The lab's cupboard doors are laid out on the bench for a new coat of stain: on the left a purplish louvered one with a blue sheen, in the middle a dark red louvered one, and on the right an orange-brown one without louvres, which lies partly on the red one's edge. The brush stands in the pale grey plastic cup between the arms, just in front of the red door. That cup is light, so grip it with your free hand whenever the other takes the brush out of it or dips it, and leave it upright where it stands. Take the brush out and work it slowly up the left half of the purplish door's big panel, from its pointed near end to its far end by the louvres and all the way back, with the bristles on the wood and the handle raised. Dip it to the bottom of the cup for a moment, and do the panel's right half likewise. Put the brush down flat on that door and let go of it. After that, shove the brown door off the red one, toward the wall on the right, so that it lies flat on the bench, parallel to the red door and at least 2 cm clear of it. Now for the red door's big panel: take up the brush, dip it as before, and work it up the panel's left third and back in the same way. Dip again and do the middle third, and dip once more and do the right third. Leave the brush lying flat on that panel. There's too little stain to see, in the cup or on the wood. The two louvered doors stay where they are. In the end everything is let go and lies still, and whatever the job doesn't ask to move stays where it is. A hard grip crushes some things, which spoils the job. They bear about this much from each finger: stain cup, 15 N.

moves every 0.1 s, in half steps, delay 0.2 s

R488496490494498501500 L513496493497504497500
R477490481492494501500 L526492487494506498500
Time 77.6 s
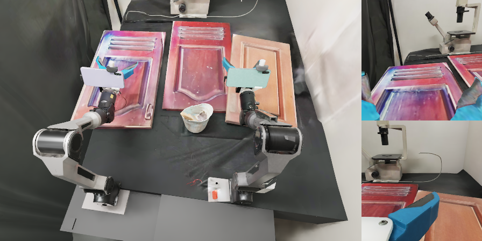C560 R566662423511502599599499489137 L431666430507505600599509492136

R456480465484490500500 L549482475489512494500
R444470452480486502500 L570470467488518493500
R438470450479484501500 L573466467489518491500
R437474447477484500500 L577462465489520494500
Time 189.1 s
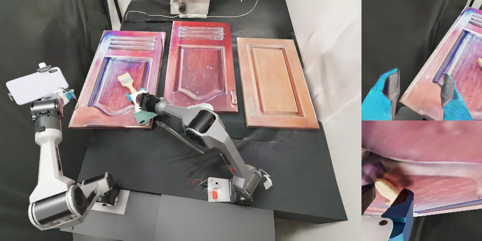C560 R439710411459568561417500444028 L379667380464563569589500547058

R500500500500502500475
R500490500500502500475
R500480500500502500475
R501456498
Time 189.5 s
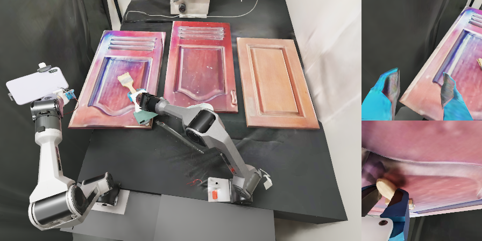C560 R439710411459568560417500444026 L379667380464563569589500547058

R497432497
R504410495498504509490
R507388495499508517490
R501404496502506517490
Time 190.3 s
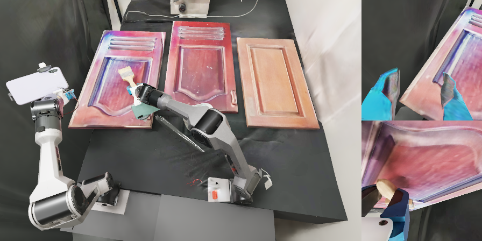C560 R443694410459568561413492451026 L379667380464563569589500547058

R532410492493522531490
R529422493493520528490
R536422488493522531490
R545422482491522534490
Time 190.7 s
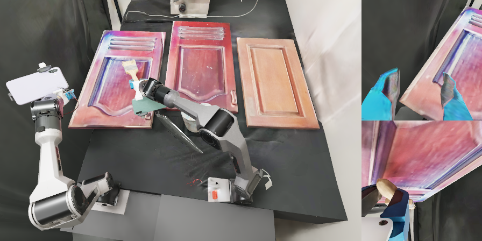C560 R449682408458565563410477464026 L379667380464563569589500547058

R538436485492518529490
R542434483492518529490
R548432479490520531490
R539442480491518527490
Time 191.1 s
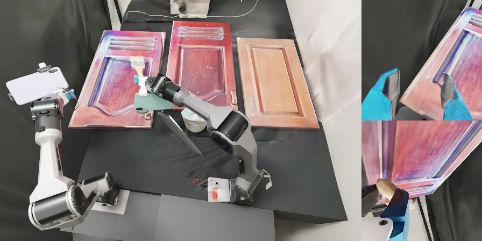C560 R457674405457564564410463477026 L379667380464563569589500547058

R545440480492520529490
R553440476489522532490
R546450478491518527490
R548444479490518528490
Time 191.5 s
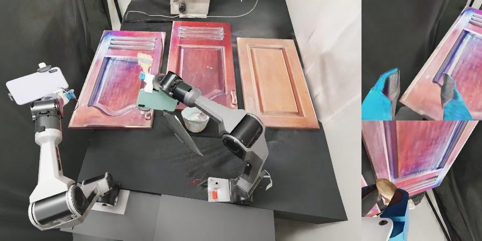C560 R464668402456562565414451489026 L379667380464563569589500547058

R553440476489520530490
R546448478490518525490
R550446476490520528490
R554444474489522530490
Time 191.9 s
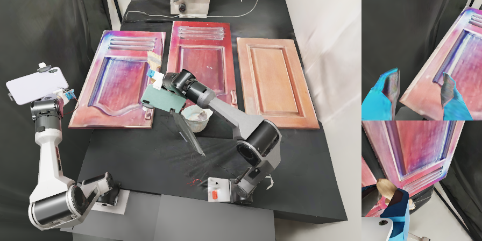C560 R473661398455561565421439503026 L379667380464563569589500547058

R548452479491518527490
R550450476490520528490
R555448473488522531490
R555452470484528536490
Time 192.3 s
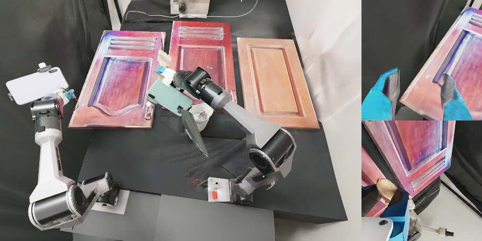C560 R481655395455560567430430516026 L379667380464563569589500547058

R551456469483530537490
R542464470483530537490 L516502505500504497500
R541470469483530537490 L532502511498508496500
R535472472485526534490 L556504520497516495495
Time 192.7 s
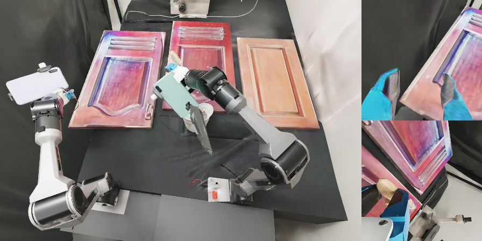C560 R490649390456559568448422534026 L379667380464563569589500547058

R530474475488524531490 L575506528495522493495
R526476480490522528490 L580506528495524493500
R525476482490520525490 L583506531495526493486
R525476482490520525490 L586508531495526493486
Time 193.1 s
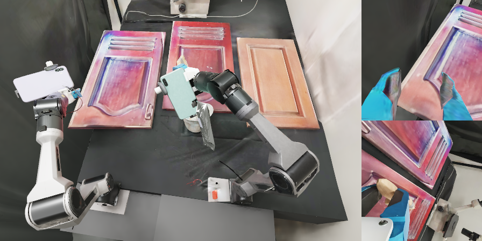C560 R496647385457558569469419549026 L390667384474565572593497536050

R525478482490520525490 L590508532493526492493
R516480487495514519490 L566506523495520493500
R517480485495514519490 L566506523495520493500
R520480485494514521490 L574506526495522493500
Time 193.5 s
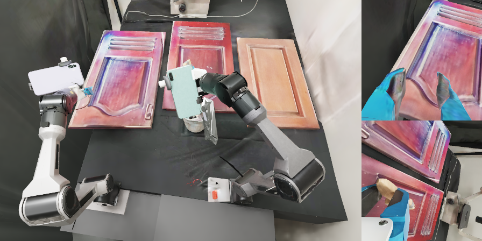C560 R499645383458558570482419556026 L401668388485566573597495525041

R524480483491518524490 L586506531495526493500
R516480487495514519490 L566506523497520495500
R517482485493514518490 L567506518494520495500
R520480485494516521490 L576506520494522495500
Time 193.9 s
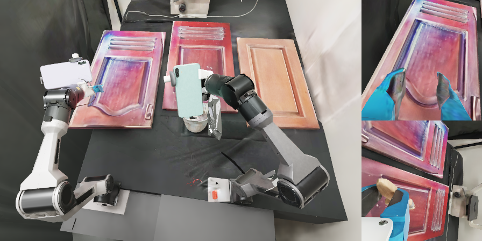C560 R503644381459557571495421561026 L412669392496568573599491514041

R525480482491518524490 L589508523495524493500
R516480487495514519490 L567508516495518496500
R516482487493514518490 L569510507494516495492
R517482485492514519490 L576508502494518498492
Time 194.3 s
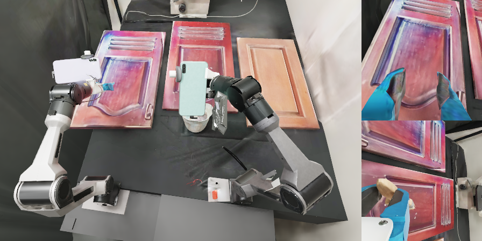C560 R507642378460557571510425566026 L425670396506569572599489502039

R522480482491518524490 L591510499493520497495
R514480486495514519490 L567510497493514497500
R513482487495514519490 L565512493493512497500
R513488487494516521490 L572512491493512497500
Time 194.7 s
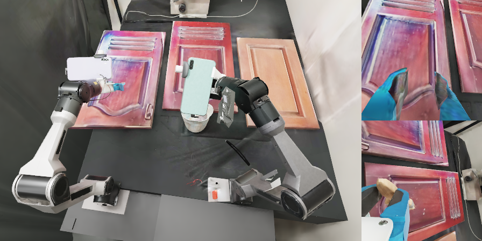C560 R510641376461558571521430568026 L436671396514571569599487493033

R517490485491518524490 L587512488493514497500
R512490489495514519490 L563510489493512499500
R509492489495514519490 L562508491494512501500
R508496491494516521490 L568508488494514501500
